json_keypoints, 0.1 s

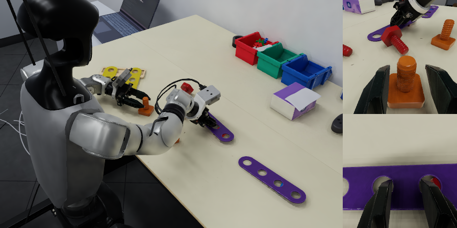R 423 -33 17, 69 -13 -71, -19 -98 0, 32. L 299 154 41, 49 -86 -17, -87 -50 1, 41. Camera -188 -595 708, 49 61 -63, 78 -63 0
{"right": {"points": [340.5, -17.0, 102.4, 428.1, -7.3, 16.9, 418.2, -58.2, 16.8]}, "left": {"points": [239.9, 256.5, 61.7, 272.2, 138.6, 41.8, 324.9, 168.9, 41.1]}}

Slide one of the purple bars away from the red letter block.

{"right": {"points": [338.5, -17.4, 104.0, 422.2, -23.0, 17.6, 418.5, -42.6, 17.6]}, "left": {"points": [237.6, 256.9, 67.7, 268.4, 138.7, 46.8, 322.4, 169.2, 45.9]}}
